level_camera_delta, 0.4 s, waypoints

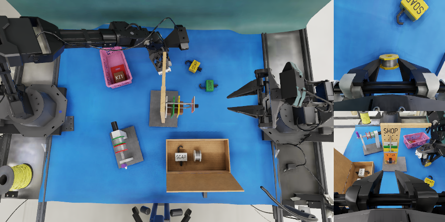R 185 523 125, -90 43 1, 1 0 100, 25. L 1 746 351, 31 95 7, 24 -1 -97, 38. Camera 771, 1 98 19, 100 -1 0

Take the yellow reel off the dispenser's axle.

R500500500500500500499 L503493500500500499518
